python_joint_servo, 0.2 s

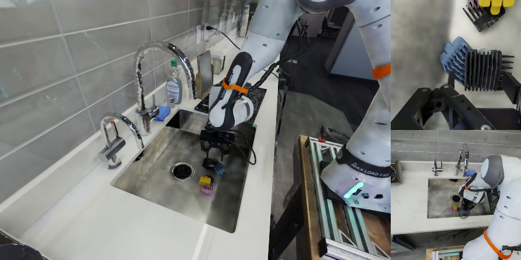R joints -12 40 4 -132 17 167 55, 453 -56 60, -8 13 -99, 99 15 -6, 63. Camera 337 568 688, 26 -75 -60, -93 -37 5
arm.servo_j([-0.211, 0.700, 0.071, -2.305, 0.300, 2.908, 0.961])
arm.gripper.move(0.063)

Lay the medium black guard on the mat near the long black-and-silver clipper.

arm.servo_j([-0.261, 0.739, 0.115, -2.273, 0.316, 2.917, 0.926])
arm.gripper.move(0.062)
